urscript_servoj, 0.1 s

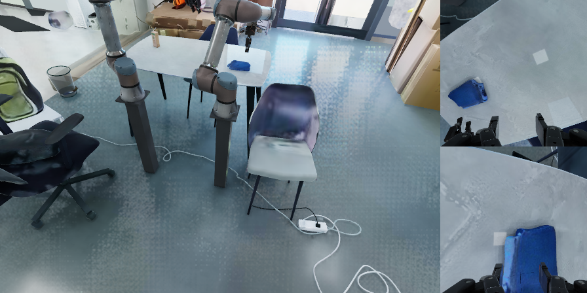R joints 78 -48 62 -81 -94 -98, 665 -333 844, -39 3 -92, -92 5 39, 48. L joints 49 -91 91 -113 -90 -12, 527 23 1130, 31 -27 -91, 50 86 -8, 49. Camera -1194 -504 1634, 70 13 -71, 22 -98 4
servoj([1.3544, -0.8338, 1.0817, -1.4178, -1.6413, -1.7050]) # right
rq_move(117) # right
servoj([0.8547, -1.5868, 1.5864, -1.9801, -1.5687, -0.2034]) # left
rq_move(113) # left

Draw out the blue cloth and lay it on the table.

servoj([1.3551, -0.8384, 1.0816, -1.4158, -1.6401, -1.7053]) # right
rq_move(114) # right
rq_move(114) # left
